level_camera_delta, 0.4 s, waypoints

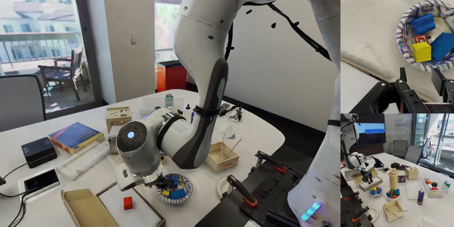R -36 538 450, 12 91 40, 94 2 -34, 43. Camera 648, 1 47 88, 100 -2 0

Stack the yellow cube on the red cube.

R528528524526480496499
